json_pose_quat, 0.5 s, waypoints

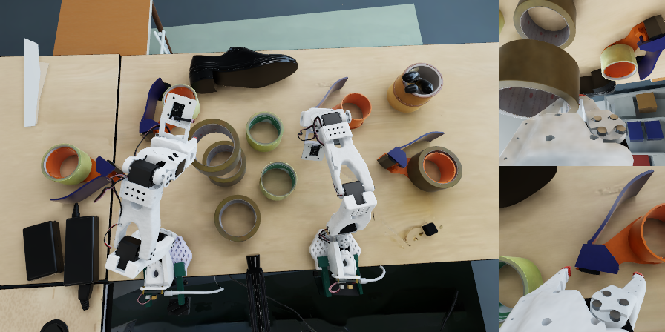R 287 -163 62, 43 -1 -90, -12 -99 -5, 67. L 205 117 185, 59 -23 -77, 36 93 -1, 7. Camera 6 14 696, 26 -3 -96, -5 -100 2
{"right": {"position": [0.287, -0.163, 0.062], "rotation": [0.011, -0.974, 0.064, -0.219], "gripper": 0.067}, "left": {"position": [0.205, 0.117, 0.185], "rotation": [0.329, 0.170, 0.926, -0.065], "gripper": 0.007}}

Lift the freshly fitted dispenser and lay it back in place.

{"right": {"position": [0.295, -0.164, 0.042], "rotation": [0.009, -0.976, 0.065, -0.209], "gripper": 0.068}, "left": {"gripper": 0.000}}
